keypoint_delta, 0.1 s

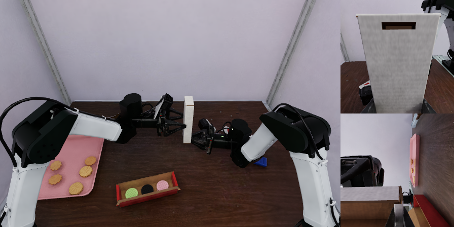R 73 549 511, -99 -2 12, -1 100 1, 8. L 44 461 513, 100 0 -2, -2 1 -100, 52. Camera 665, 0 64 77, 100 0 0

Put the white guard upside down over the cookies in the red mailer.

R500500500500488500500511500 L500500500500500505500500496
